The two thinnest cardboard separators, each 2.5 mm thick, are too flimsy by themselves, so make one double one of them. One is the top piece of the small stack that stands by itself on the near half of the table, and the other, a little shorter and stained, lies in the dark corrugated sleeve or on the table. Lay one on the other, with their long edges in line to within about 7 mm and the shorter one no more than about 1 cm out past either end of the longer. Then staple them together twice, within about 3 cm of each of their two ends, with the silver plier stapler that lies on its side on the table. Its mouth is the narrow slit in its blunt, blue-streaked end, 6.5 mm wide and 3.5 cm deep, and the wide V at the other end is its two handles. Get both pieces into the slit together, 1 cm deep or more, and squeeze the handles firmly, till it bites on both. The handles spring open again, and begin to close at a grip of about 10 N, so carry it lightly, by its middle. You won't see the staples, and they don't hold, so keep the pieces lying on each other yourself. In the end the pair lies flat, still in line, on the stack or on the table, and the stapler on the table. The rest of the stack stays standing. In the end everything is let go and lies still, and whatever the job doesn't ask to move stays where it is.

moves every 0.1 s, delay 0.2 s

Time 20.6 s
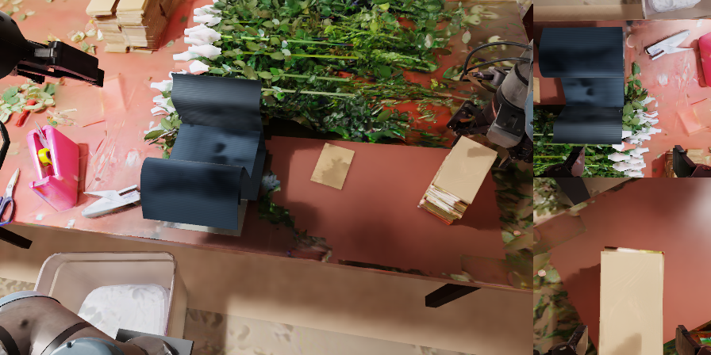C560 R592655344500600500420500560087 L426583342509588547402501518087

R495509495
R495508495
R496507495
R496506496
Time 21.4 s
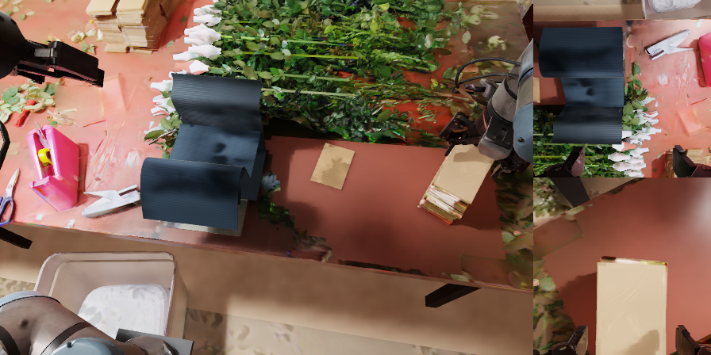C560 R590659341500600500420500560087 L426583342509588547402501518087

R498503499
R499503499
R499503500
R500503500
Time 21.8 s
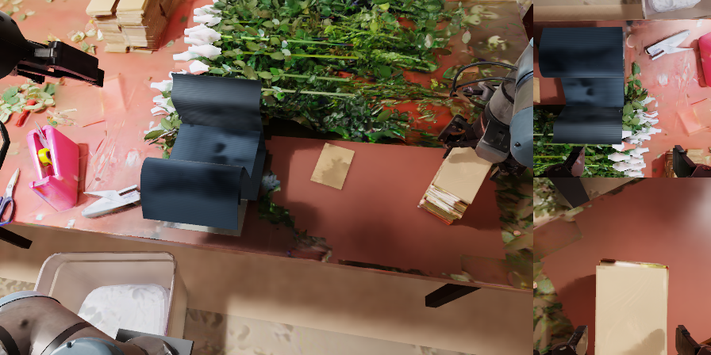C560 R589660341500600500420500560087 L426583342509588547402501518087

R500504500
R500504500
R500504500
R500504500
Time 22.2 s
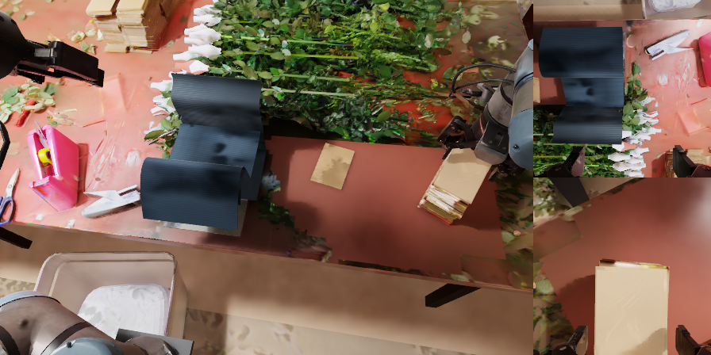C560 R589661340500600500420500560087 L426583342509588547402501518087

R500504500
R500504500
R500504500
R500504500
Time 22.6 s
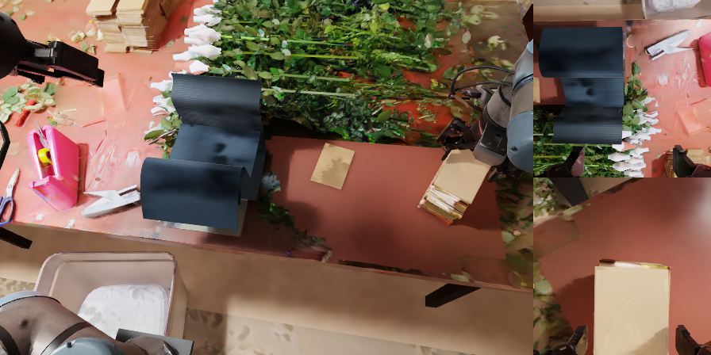C560 R589662340500600500420500560087 L426583342509588547402501518087

R500503500
R500502500
hold
hold
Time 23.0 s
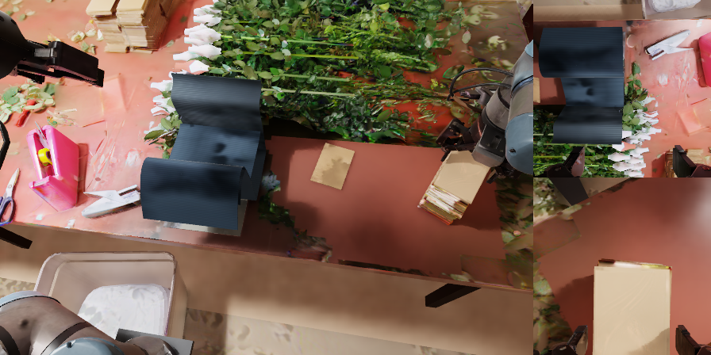C560 R589663340500600500420500560087 L426583342509588547402501518087

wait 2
R500500500500499500484
R500500500500499500484
R500500500500499500484
hold
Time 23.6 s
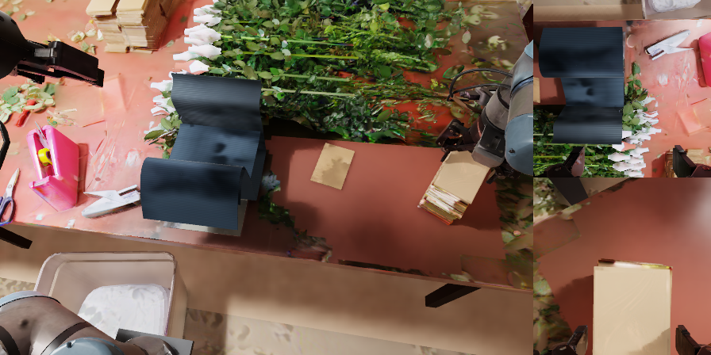C560 R589663340500600500420500559087 L426583342509588547402501518087

hold
hold
hold
hold
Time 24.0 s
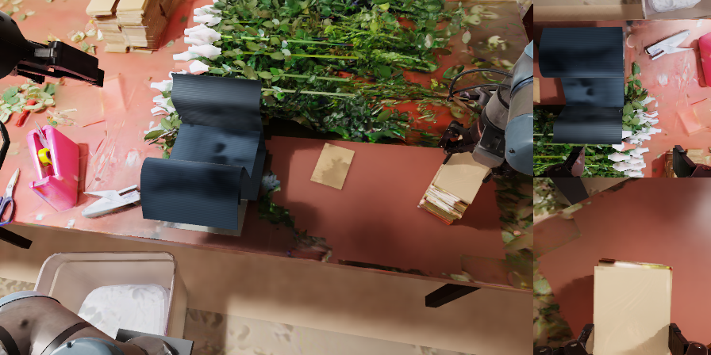C560 R589663340500600500419500559075 L426583342509588547402501518087

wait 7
R500495500500500500485
R500490500
R500484500
R500479501
R501475502
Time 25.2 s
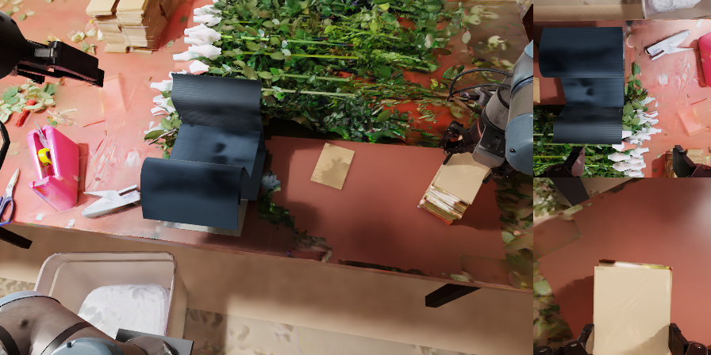C560 R589663340500600500419500559075 L426583342509588547402501518087

R501478502
R501483502
R501489501
R500493501
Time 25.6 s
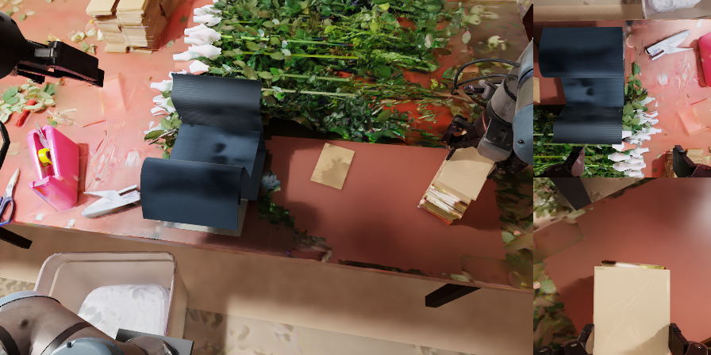C560 R589658340500600500419500559075 L426583342509588547402501518087

R500496501
R500497501
hold
hold
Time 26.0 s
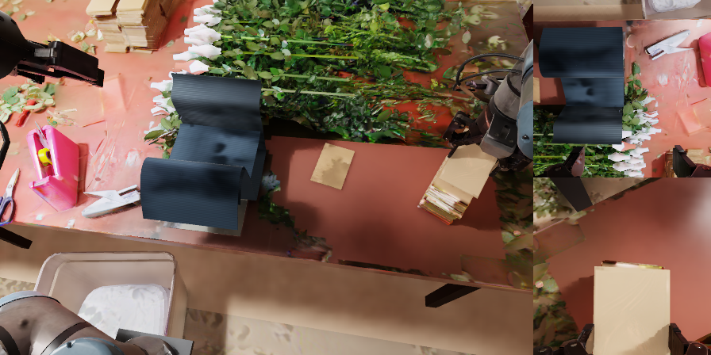C560 R589656340500600500419500559075 L426583342509588547402501518087

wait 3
R499501500500499500490
R497500501500495500490
R493499502500490500490
R488498503500483500490
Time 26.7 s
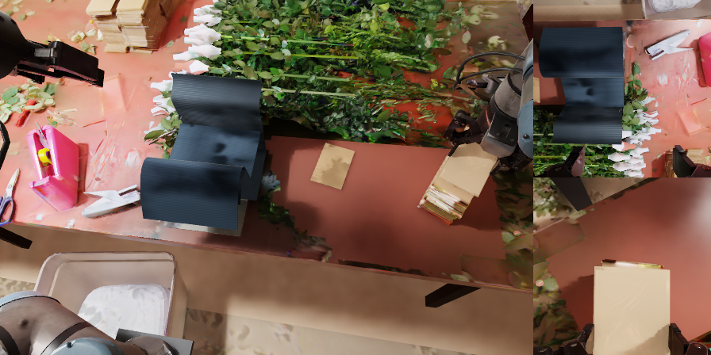C560 R589656341500600500419500559075 L426583342509588547402501518087

R484496505500475500490
R479495506500468500490
R474494507500462500490
R470493507500456500490
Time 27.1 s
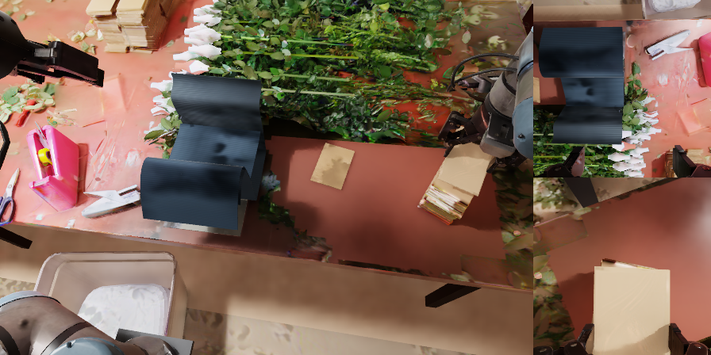C560 R587655341500600501412500548075 L426583342509588547402501518087

R467493507500452500490
R465492507500448500490
R463492506500446500490
R462491506500445500490
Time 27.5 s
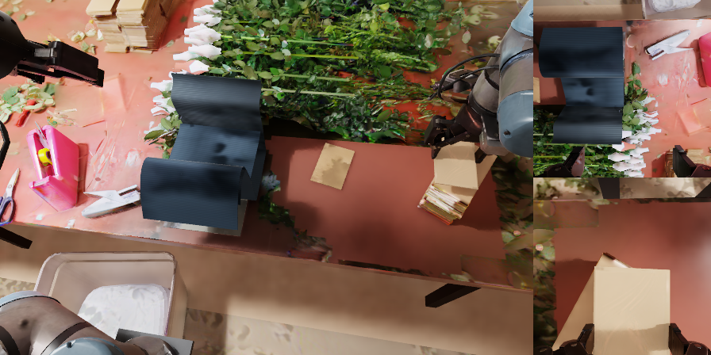C560 R580653343500600501401500515075 L426583342509588547402501518087

R461491505500445500490
R461491504500445500490
R462491503500447499490
R464492502500449499490
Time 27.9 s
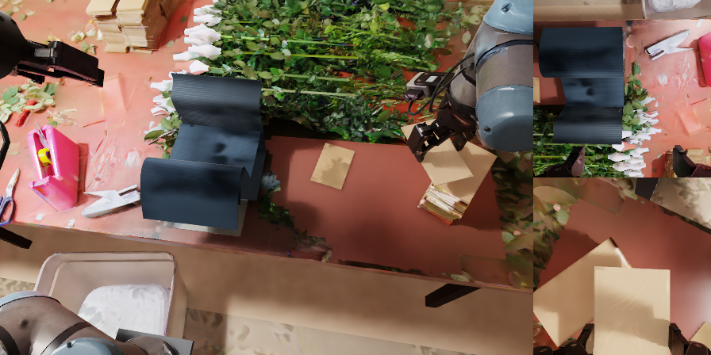C560 R571651345499600501405500470075 L426583342509588547402501518087

R467492501500453499490
R470493501500458500490
R474494500500464500490
R479496500499471500490
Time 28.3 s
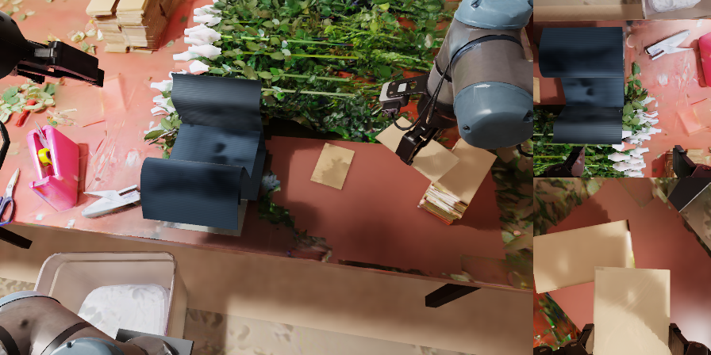C560 R562649345499600501426500433075 L426583342509588547402501518087

R485497500499479500490
R491498500499487500490
R495499500500493500490
R498500500500496500490
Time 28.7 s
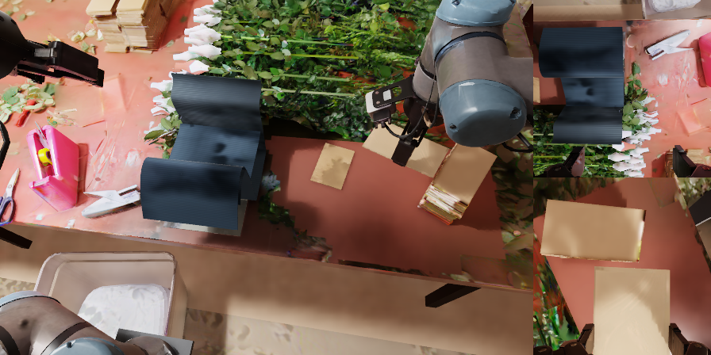C560 R557648345499600501446500416075 L426583342509588547402501518087

hold
hold
hold
R499501500
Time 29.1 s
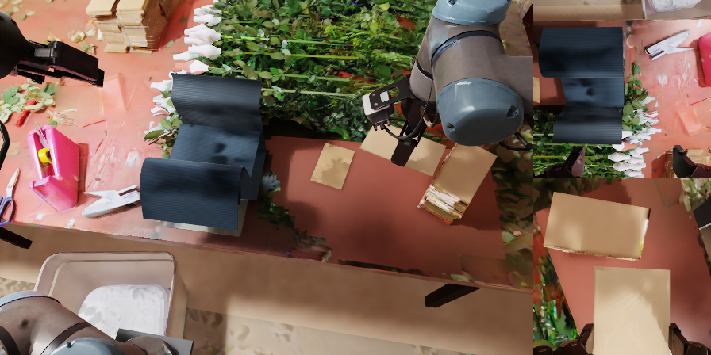C560 R556647345499600501450500413075 L426583342509588547402501518087

R497503501500496500490
R494507502500491500490
R489511504500484500490
R485515506500477500490
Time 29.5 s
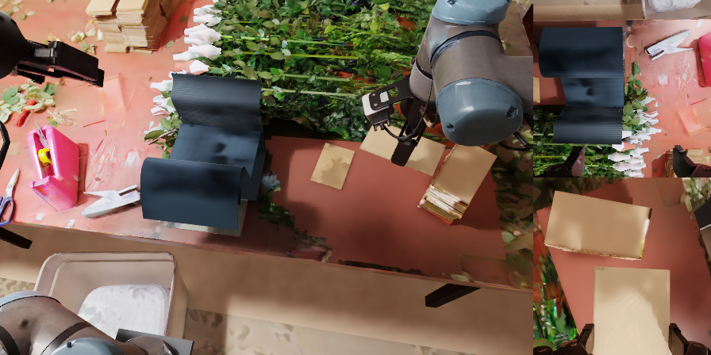C560 R556648346499600501451500413075 L426583342509588547402501518087

R481519507500471500490
R477523508500465500490
R473526509500460500490
R469529509500456500490
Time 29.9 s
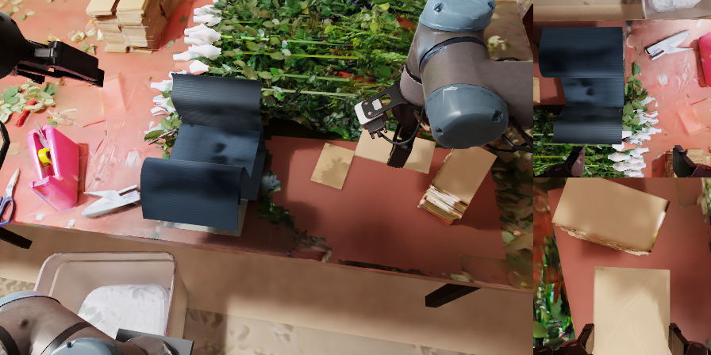C560 R552651347499600501467501406075 L426583342509588547402501518087

R466532508500452499490
R464534507500449499490
R463535506500448499490
R463536505500447499490
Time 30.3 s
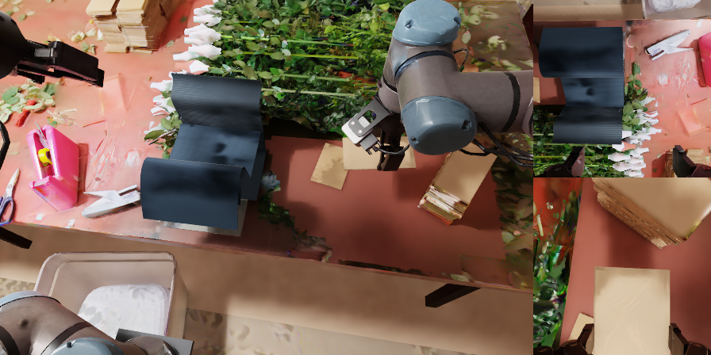C560 R545657349499600501503501400075 L426583342509588547402501518087

R463536504499447500490
R463536503499448500490
R464535501499450500490
R466532501500453500490
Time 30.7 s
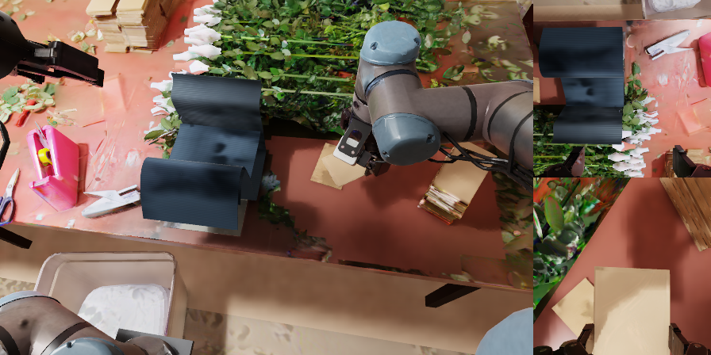C560 R536666351499600500545500411075 L426583342509588547402501518087

R468530500500457500490
R472526499500462500490
R476523498500467500490
R481519498500474500490
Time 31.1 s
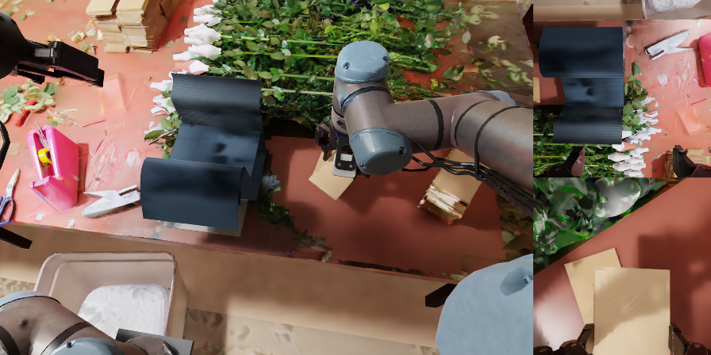C560 R528674351500600500577500436075 L426583342509588547402501518087

R486514498500481500490
R491509499500488500490
R495506499500493500490
R497503499500497500490
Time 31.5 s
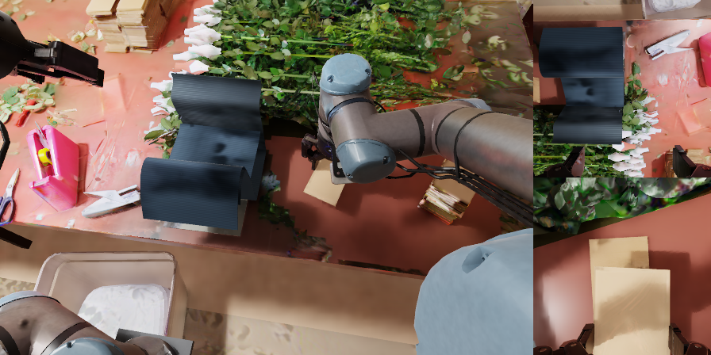C560 R523678350500600500590500456075 L426583342509588547402501518087

R499502499
hold
hold
hold
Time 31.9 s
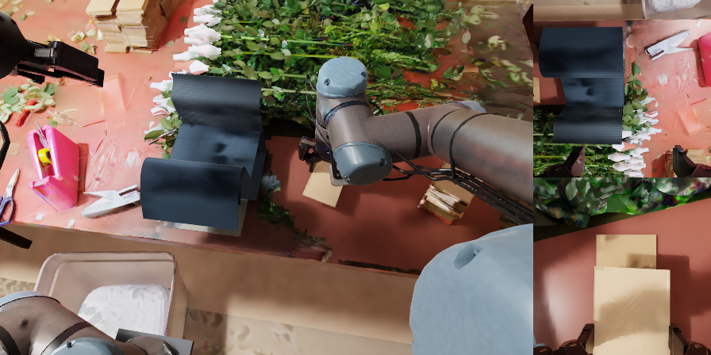C560 R522679350500600500591500459075 L426583342509588547402501518087

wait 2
R502503506
R503505511
R505508516
R506508519
R507509520
R506508517
R506507517
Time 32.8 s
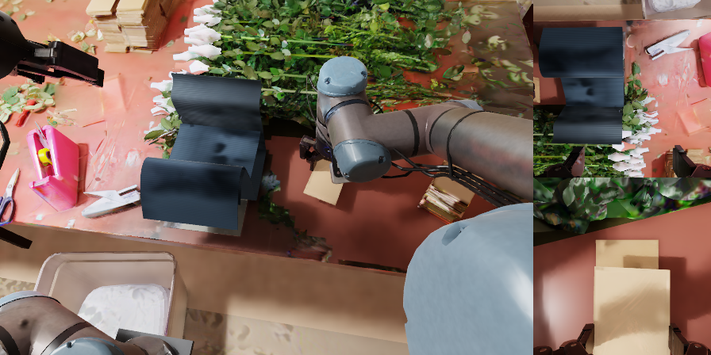C560 R523681353500600499591500459075 L426583342509588547402501518087

R506507516
R505506515
R505506514
R505505513
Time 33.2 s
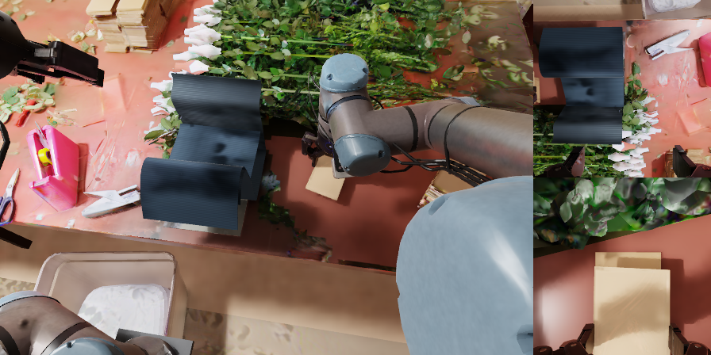C560 R524684357500600499591500459075 L426583342509588547402501518087

R504505512500499500490
R504504511
R504504510
R503503510
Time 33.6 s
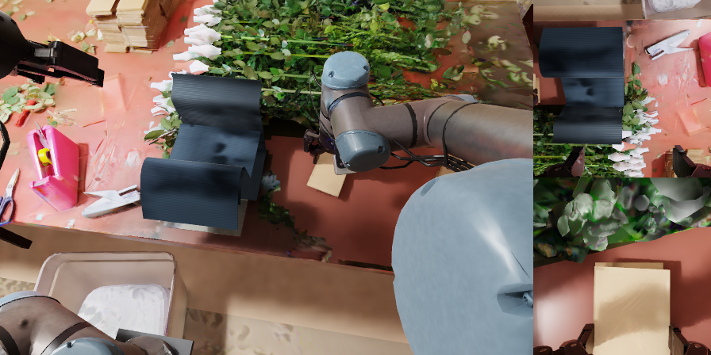C560 R525685359500600499591500459075 L426583342509588547402501518087

R503503509
R503503508
R503503507
R502502506
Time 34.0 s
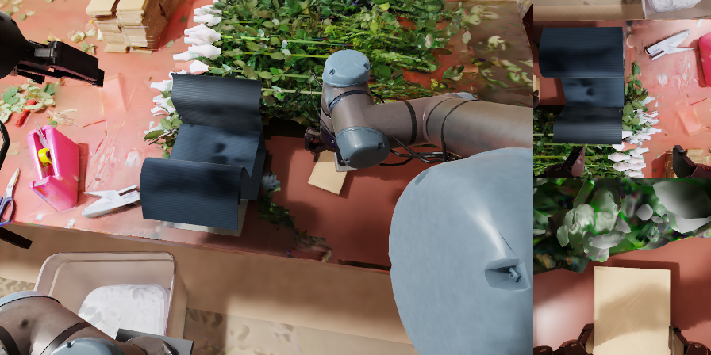C560 R526686362500600499592500460075 L426583342509588547402501518087

R502502504
R501502503
R501502502
R501503502
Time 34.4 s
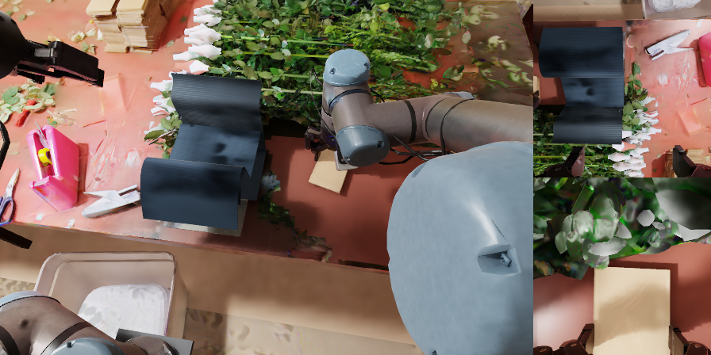C560 R526687363500600499592500460075 L426583342509588547402501518087

R501503502
R501503502
R501504501
R501504501
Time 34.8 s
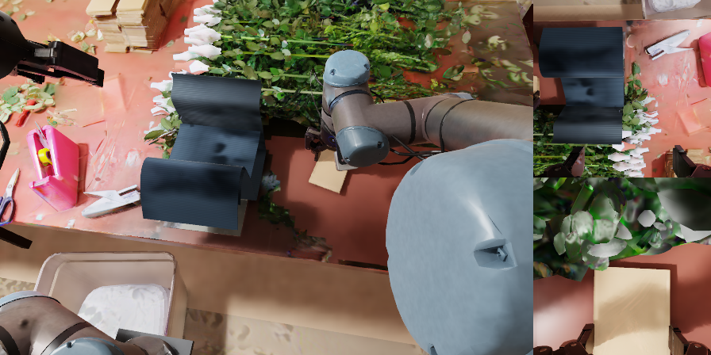C560 R526688363500600499592500460075 L426583342509588547402501518087

R501504501
R501504500
R501504500
R500504500
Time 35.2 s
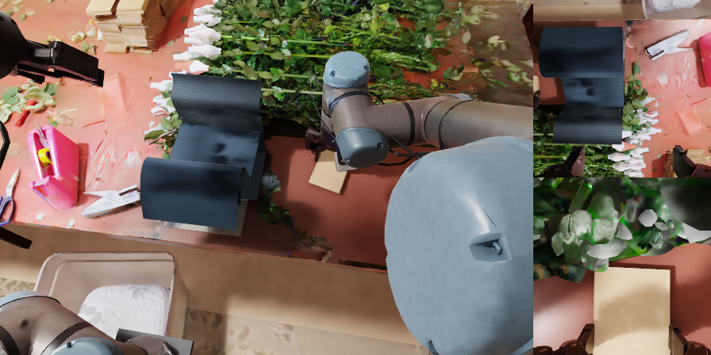C560 R527689363500600499592500460075 L426583342509588547402501518087

R500503500
hold
hold
hold
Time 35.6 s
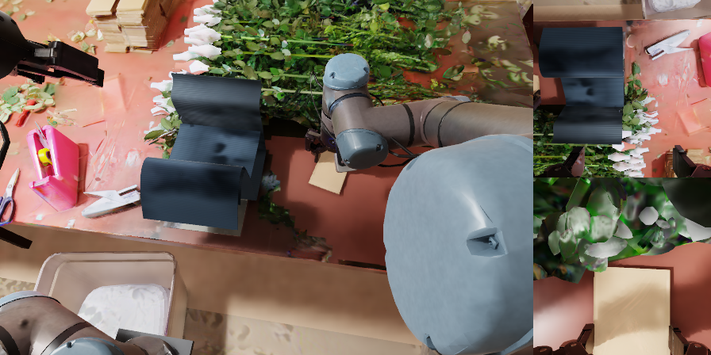C560 R527689363500600499592500460075 L426583342509588547402501518087

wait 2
R501500501500500500514
R501500501500500500513
R500499500500500500513
R500499500500500500513
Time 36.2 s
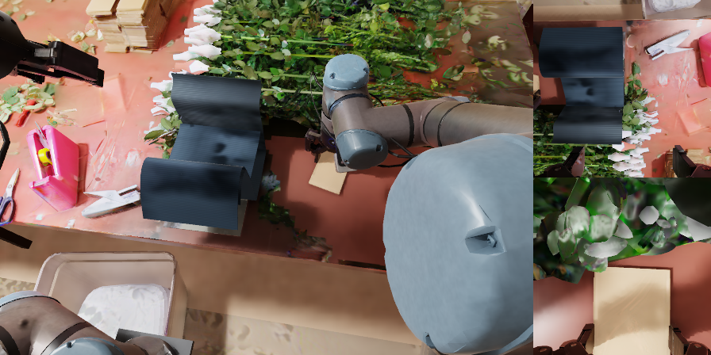C560 R527690363500600499592500460075 L426583342509588547402501518087

R500499500500500500506
hold
hold
hold
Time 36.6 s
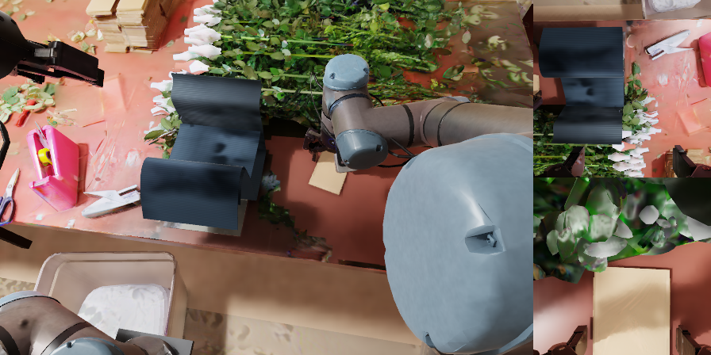C560 R527690363500600499592500460088 L426583342509588547402501518087

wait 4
R500494499
R499488497
R498483495
R498483495
R496485492
R495488490
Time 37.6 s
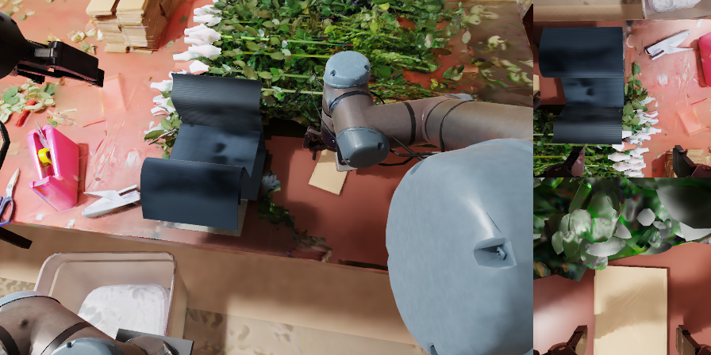C560 R527687363500600499592500460088 L426583342509588547402501518087

R494491488
R494493487
R495494487
R495495488
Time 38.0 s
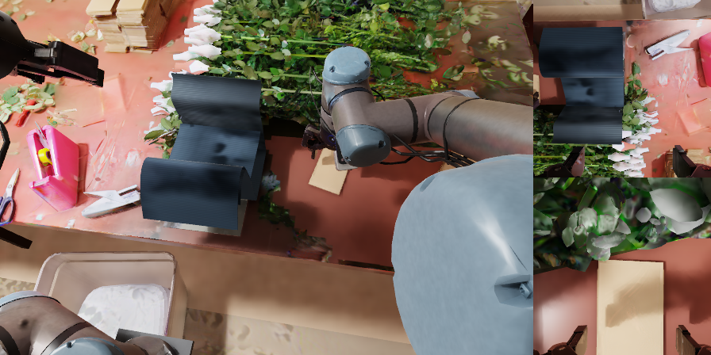C560 R526684361500600500592500460088 L426583342509588547402501518087

R496495489
R496496490
R496497491
R496497491
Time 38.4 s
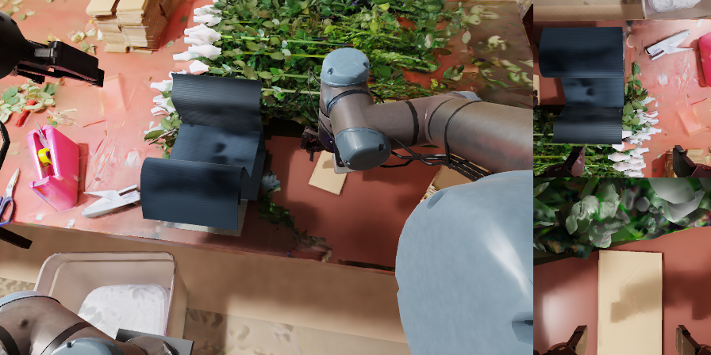C560 R525682358500600500592500460088 L426583342509588547402501518087

R497498492
R497498493
R497498493
R498499494
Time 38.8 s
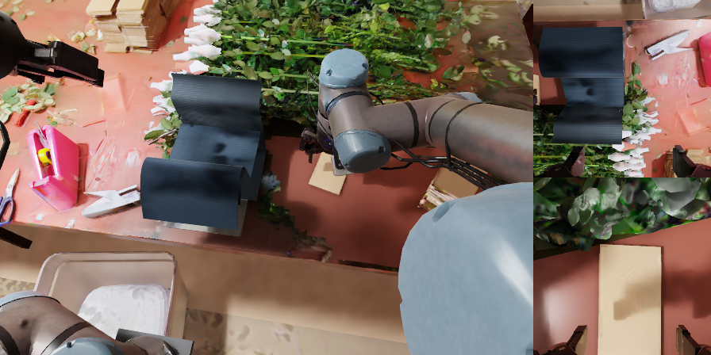C560 R524681357500600500592500460088 L426583342509588547402501518087

R498499494
R498499494
R498499495
R498499495
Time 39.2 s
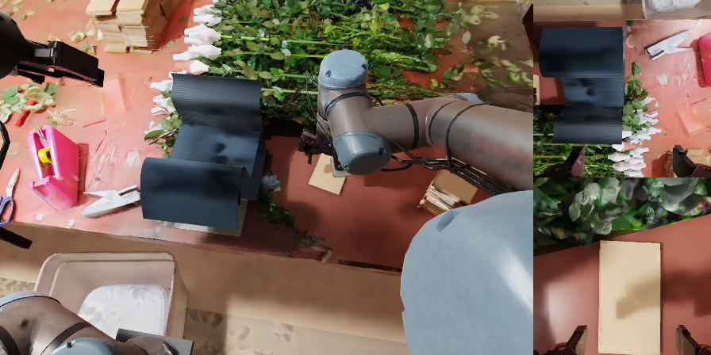C560 R523680355500600500592500460088 L426583342509588547402501518087

R498499495
R498499495
R498500495
R498500495
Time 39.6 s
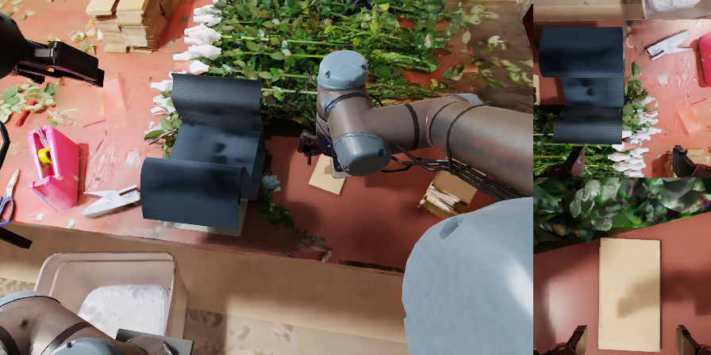C560 R523680355500600500592500460088 L426583342509588547402501518087

R498500495
R498499495
R498500496
R499500497
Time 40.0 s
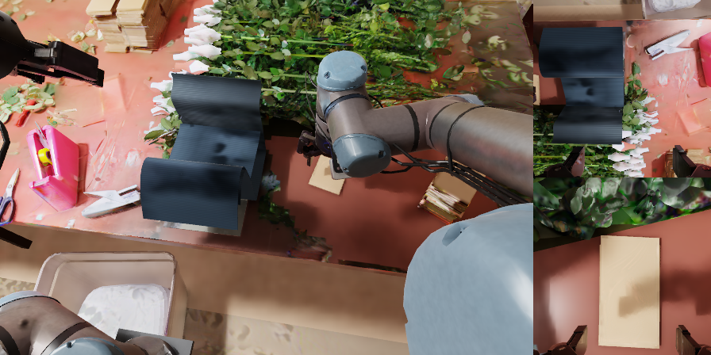C560 R523679354500600500592500460088 L426583342509588547402501518087

R499501497
R499501498
R499501498
R499501498
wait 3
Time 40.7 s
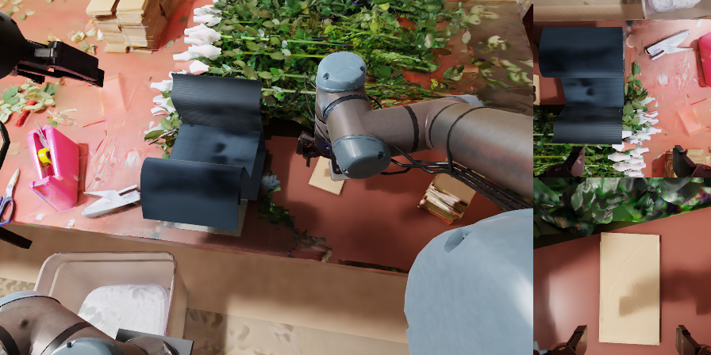C560 R522679353500600499592500460088 L426583342509588547402501518087

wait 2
R501505501
R501509501
R501512502
R501515501
R501515501
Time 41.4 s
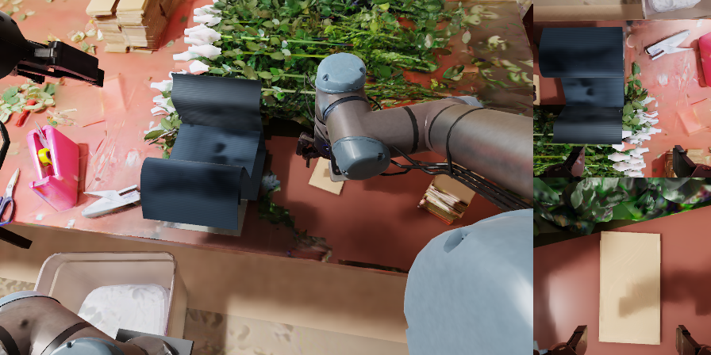C560 R522680353500600499592500460088 L426583342509588547402501518087

R501515501
R501514501
R501513501
R501512501
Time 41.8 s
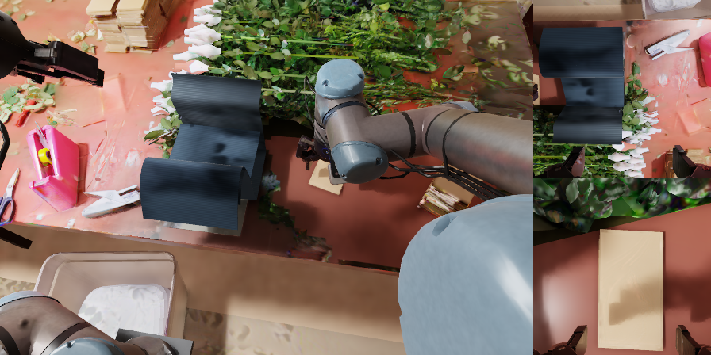C560 R522683353500600499592500460088 L426583342509588547402501518087

R501511501
R501510501
R501509501
R501508501
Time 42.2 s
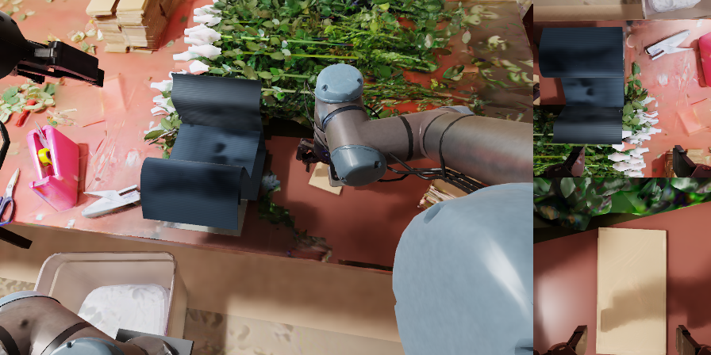C560 R522686353500600499592500460088 L426583342509588547402501518087

R501507501
R501507500
R501506500
R501506500
